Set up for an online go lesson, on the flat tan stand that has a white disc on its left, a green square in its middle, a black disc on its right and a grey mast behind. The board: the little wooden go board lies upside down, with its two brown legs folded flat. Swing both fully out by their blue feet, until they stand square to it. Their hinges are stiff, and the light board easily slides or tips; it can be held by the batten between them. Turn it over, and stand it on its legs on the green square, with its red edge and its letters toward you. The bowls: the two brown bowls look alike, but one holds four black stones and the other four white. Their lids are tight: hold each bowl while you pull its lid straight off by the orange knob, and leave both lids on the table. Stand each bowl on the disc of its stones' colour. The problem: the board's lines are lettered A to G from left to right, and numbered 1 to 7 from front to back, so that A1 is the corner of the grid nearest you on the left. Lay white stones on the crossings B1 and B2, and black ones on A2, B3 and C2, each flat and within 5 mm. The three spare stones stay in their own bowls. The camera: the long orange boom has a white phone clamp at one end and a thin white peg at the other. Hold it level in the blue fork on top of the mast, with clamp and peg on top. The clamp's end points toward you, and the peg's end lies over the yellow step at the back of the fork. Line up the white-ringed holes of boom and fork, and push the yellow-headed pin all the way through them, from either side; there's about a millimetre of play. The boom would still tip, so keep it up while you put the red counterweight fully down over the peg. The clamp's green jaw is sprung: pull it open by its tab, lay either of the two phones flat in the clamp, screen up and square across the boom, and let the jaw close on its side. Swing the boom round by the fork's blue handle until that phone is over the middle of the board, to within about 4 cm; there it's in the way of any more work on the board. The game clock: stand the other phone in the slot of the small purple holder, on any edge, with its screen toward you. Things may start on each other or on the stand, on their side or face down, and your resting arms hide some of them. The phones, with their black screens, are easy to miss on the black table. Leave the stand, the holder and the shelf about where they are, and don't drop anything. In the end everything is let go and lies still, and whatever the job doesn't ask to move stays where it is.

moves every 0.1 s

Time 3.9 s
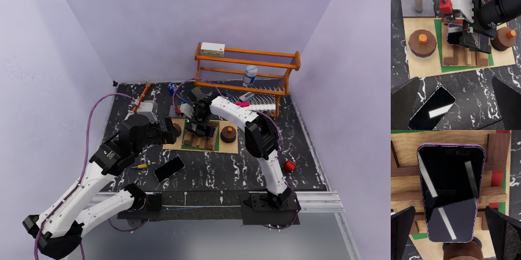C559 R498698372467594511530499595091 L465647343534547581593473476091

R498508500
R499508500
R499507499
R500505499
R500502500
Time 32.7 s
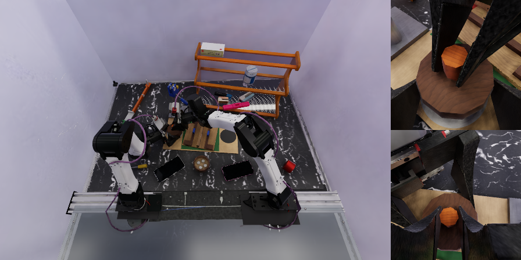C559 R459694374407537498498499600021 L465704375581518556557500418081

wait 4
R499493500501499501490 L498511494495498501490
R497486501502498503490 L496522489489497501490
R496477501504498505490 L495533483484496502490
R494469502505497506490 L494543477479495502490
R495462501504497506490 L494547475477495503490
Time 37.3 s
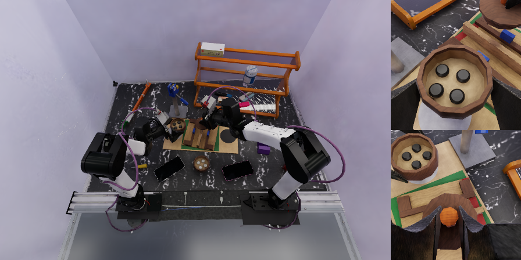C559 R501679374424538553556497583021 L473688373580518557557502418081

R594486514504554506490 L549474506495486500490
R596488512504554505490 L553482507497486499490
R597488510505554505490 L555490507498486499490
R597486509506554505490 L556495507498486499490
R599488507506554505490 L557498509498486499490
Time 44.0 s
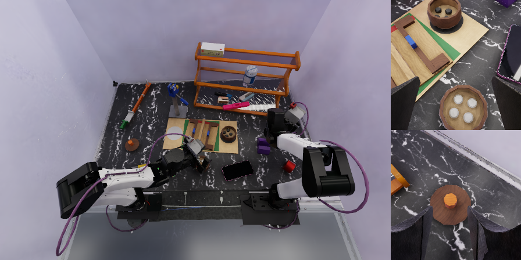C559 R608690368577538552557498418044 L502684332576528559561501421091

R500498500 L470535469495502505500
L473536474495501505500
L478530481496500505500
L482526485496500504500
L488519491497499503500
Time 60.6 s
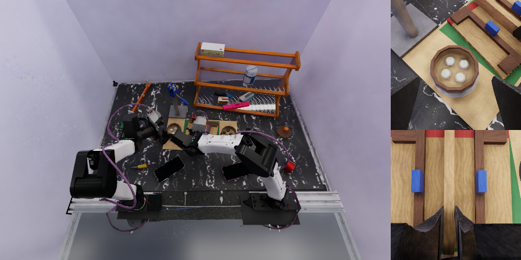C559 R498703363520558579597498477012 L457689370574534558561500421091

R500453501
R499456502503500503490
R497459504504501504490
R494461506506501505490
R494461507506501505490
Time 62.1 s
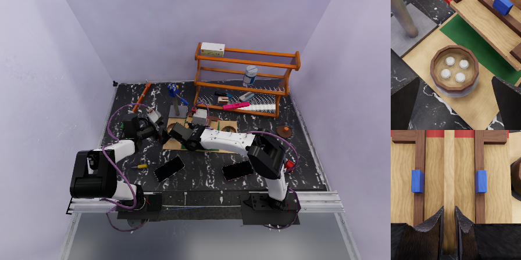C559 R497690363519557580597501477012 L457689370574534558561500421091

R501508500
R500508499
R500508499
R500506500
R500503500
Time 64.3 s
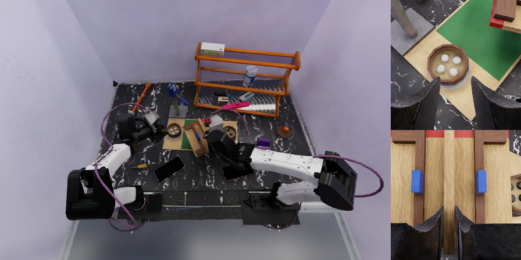C559 R508678346460550577590504544012 L456679363574535557560504420033

R489454449512434514490 L509458438491516503488
R488452448512437516490 L517463428487520505500
R488451446513438517490 L522467420484521506500
R490457446513440516490 L529466421485523507500
R494464444513441515490 L535464424487523507500
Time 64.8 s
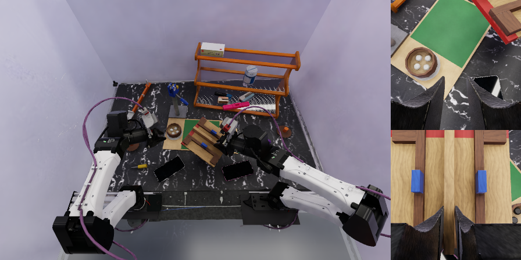C559 R512668337422537551557506582012 L460663345579542544547504412026

R497474447511446513490 L535464432490522507500
R500481449511449512490 L531466439492519507500
R499484458508459510490 L526468448494516507500
R499485467507468509490 L524469455495514507500
R496485473505476508490 L528475463496513506500
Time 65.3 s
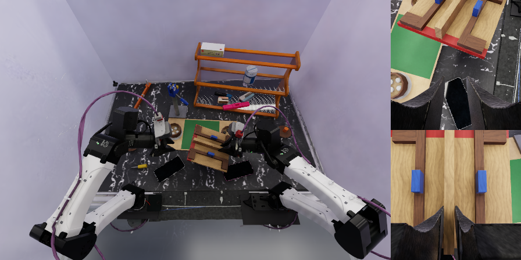C559 R516666329406529520521502598012 L475646322586549517517505402026

R494485477504481508490 L532481470496513505500
R492486479502484507490 L534493480496511505500
R493487481502486507490 L534501489496509505500
R494487483502487506490 L530504496498507504500
R494487483502487506490 L528501498500506502500
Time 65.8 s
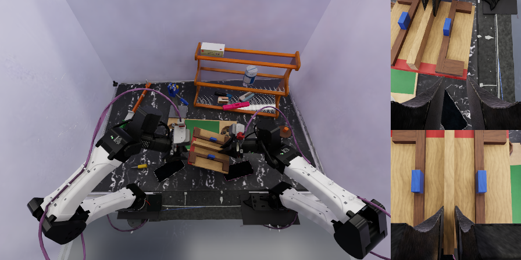C559 R516665327405527515516501599012 L488648314583556499500499400026

R494487484502488506490 L523497500501505500500
R494487486501489506490 L519493498502505499500
R495488489501491505490 L514491500502504498500
R496490492501493504490 L510489500502502498500
R497492494501496503490 L506488500502502497500
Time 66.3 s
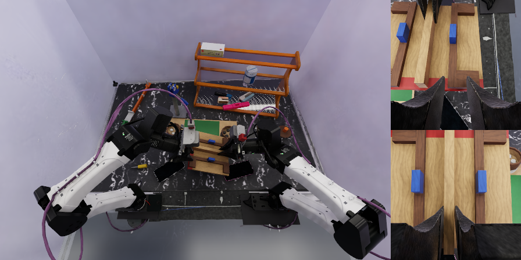C559 R514663323403523507507501600012 L492650314581558496496498400026

R498494497501498502490 L505488500502501497500
R499496499 L505488500502502497500
R500497500 L505488499502502497500
L505490499502502498500
L504494498
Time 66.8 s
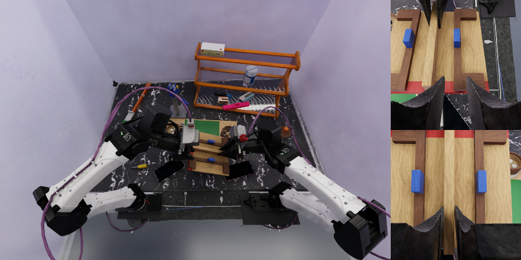C559 R514662323402522505505500600012 L493647314583556496495500400026

L502498499
hold
hold
hold
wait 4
L499501498
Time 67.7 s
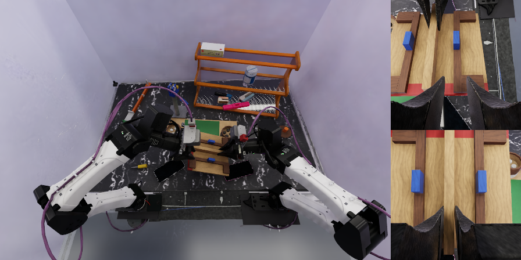C559 R514662323403521506506500600012 L494647314583556496495500400026

L499501498
L499501498
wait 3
L510504502501498499500
L521508505502497497500
L530515505502497497500
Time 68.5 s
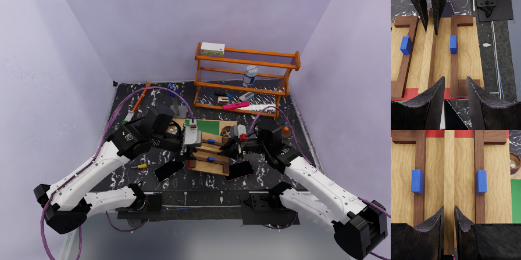C559 R514662323403522506506500600012 L496647313584555495493501400026

L535523506501496499500
L532525508500495500500
L528523508500495500500
L523519509501495500500
L521516508501495499500
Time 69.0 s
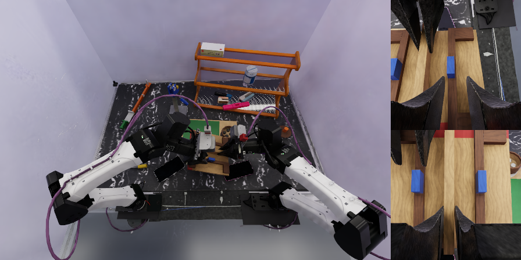C559 R514662323403522506506500600012 L506654312583555493491501400026

L519516506501496500500
L517519504500496501500
L512516504500496501500
L508512505500496501500
L504509506500496501474
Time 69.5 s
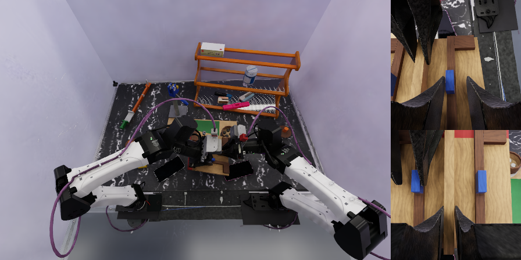C559 R514662323403522506506500600012 L510657312583556493491501400022

L503508506500496501474
L503508505500496501483
R500500502 L502508502499498501491
R500500502 L502508502499498501491
L502507502500499501491
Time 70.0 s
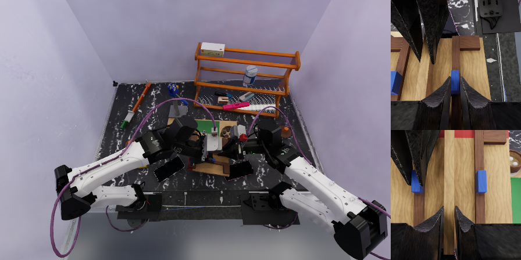C559 R514662323403523506506501600012 L510657313583555495494500400010

R499499502 L503504500508502500491
R499498502 L503500498517506500491
R499497502 L504494501534510500491
R498496502 L504489504549515500491
R498496502 L505487502555517499491
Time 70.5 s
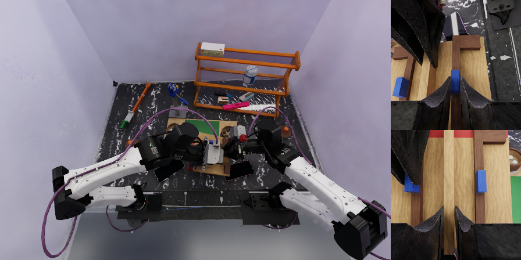C559 R515663323403523506506500600012 L511656311583555501488520403010

R498496501 L505486501556518499491
R498496501 L504487499555517498491
R498496500 L505487498554517498491
R499497499 L505488496554517498491
R499497498 L505488494554517498491
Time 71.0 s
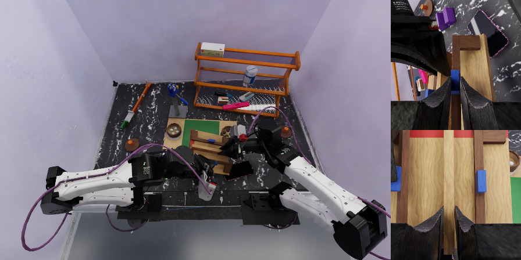C559 R515662324403523508507499600012 L512654306587548514468575442010

R499498497 L504490492553517497491
R499499497 L504491490552518497491
R499499497 L503493490547517497491
R499500496 L503495490543515497491
R500500496 L502497492532512497491
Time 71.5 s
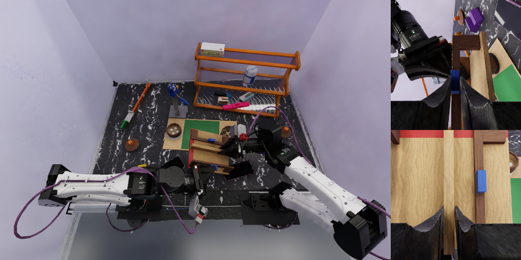C559 R514662324403522508508499600012 L511654301591537517463593495010

R500500497 L501500493523509498491
R500500497 L502498496514506499491
R500500496 L502497498509504499491
R500501496 L503497498507504500491
R500502495498498499490 L503497497506504500491
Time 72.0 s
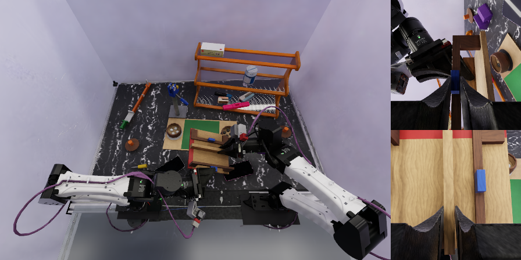C559 R514662325403521509508498600012 L510655300592534518464593507010

R500502495498498499490 L503497497505504500517
R500502495498498499490 L503497497505504500517
R500502495498498499490 L503497498505504500516
R501504500 L500496499503502500500
R502505502 L498497500
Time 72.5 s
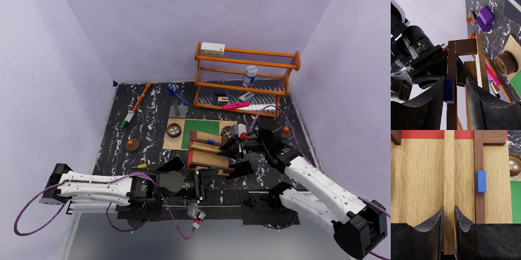C559 R514661323402520505505502600012 L512656299592535516463592514026

R502505503502501498490 L497498501
R502506503502501498490 L497499501
R502506502501501498490 L498500501
R502506502 L498501502
R502505502 L499501501
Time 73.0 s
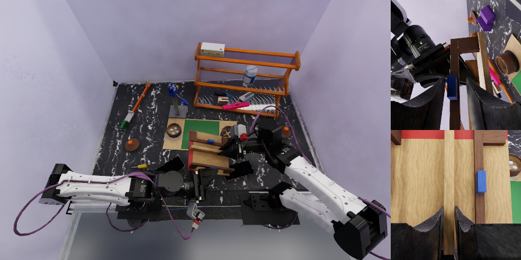C559 R514661323402521505505500600012 L512655299592535516463592514026

R501504503
R501503503
R501503503 L500498501
R501502502 L500497501
R501502502 L500497501
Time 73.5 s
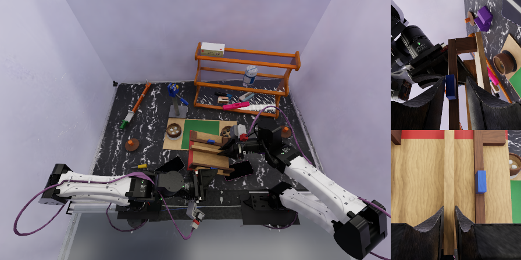C559 R514661323402521505505500600012 L511656299592536516462592514026

R501502501 L500497501
R500502501 L500497501
L501497501
L501497501
L501497501
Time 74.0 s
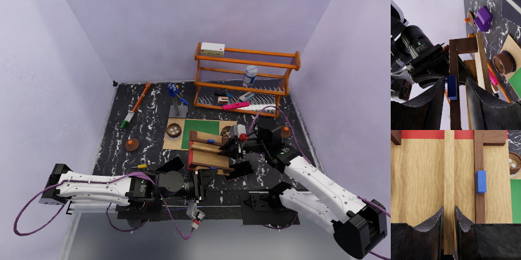C559 R514662323403522506506500600012 L511656299592536516462592513026

L501497500
L501497500
L488501493499497502500
L474506487498495506500
L464491485493494507500
L460476489488494508500
L461454500483491508500
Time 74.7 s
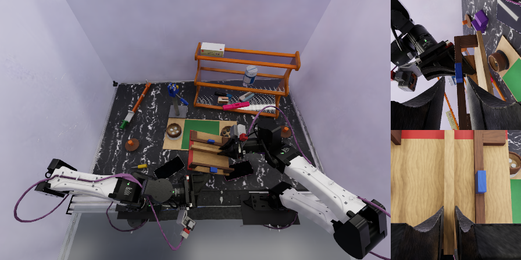C559 R514662323403522506506500600012 L503648293592537514461592506026

L462446504479491508500
L464450505473492509500
L466458505468493510500
L473474509463493511500
L480485510459494512500
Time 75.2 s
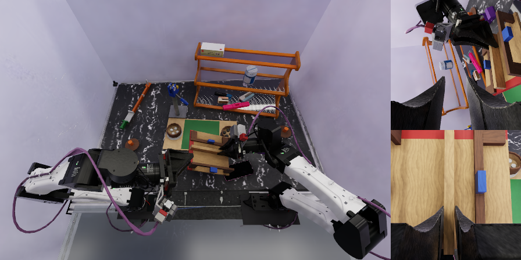C559 R514662323403522506506500600012 L491617299592537515468590470026

L486500511458495511500
L490506508457496509500
L492511507455497507500
L493509507454496505500
L497511517452494503500
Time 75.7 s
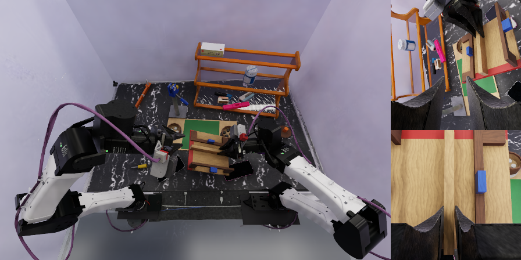C559 R514662323403522506506500600012 L486613312587547513475565428026

L501515524451492501500
L507532529455491499500
L513545531459491499500
L516554523467495499500
L518551519476496497500
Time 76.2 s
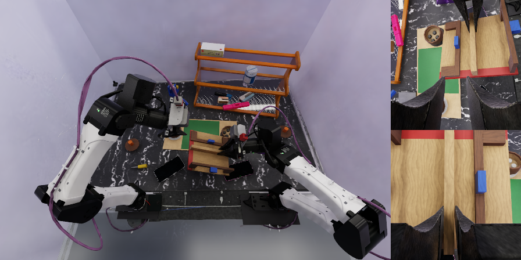C559 R514662323403522506506500600012 L488627328584554504490523403026

L518547516482498497500
L517544515485498497500
L515537513487499497500
L513535511488499497500
L510529507490500498500
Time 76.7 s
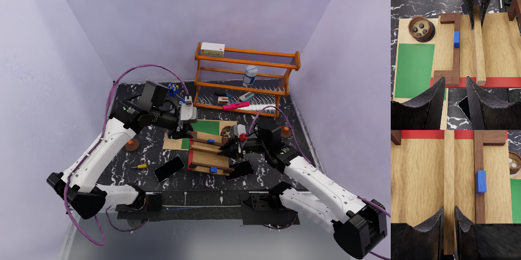C559 R514662323403522506506500600012 L492642333583555500495507400026

L507526503491501498500
L505518500493502498500
L503513498494502498500
L503509497495502498500
L503508496495502498500
